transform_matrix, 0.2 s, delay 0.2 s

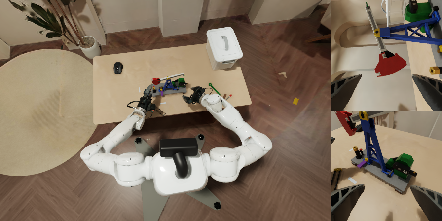R 492 -122 147, 61 51 -61, 62 -78 -4, 82. L 516 124 184, 91 -42 -2, 0 5 -100, 85. Camera -32 48 1280, 33 -1 -94, -5 -100 0
right matrix: 0.501 0.618 0.605 0.492 0.350 -0.785 0.512 -0.122 0.791 -0.045 -0.610 0.147; gripper: 0.082
left matrix: -0.421 0.003 0.907 0.516 -0.906 0.046 -0.421 0.124 -0.043 -0.999 -0.017 0.184; gripper: 0.085

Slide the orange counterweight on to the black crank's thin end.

right matrix: 0.595 0.549 0.587 0.491 0.353 -0.835 0.423 -0.168 0.722 -0.044 -0.690 0.122; gripper: 0.081
left matrix: -0.419 0.001 0.908 0.516 -0.907 0.047 -0.419 0.126 -0.043 -0.999 -0.019 0.185
